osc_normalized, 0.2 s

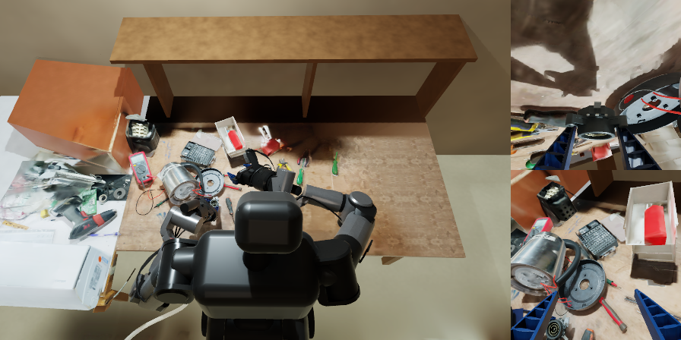R 440 90 209, 54 64 -54, 60 -75 -28, 82. L 345 205 59, 51 -21 -83, 63 75 19, 40. Camera -158 -20 1359, 46 3 -89, 2 -100 -2

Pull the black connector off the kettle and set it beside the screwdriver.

[0.000, -0.011, 0.001, -0.013, -0.001, 0.007, -0.61, 0.000, -0.033, -0.109, -0.155, 0.122, 0.077, 1.00]
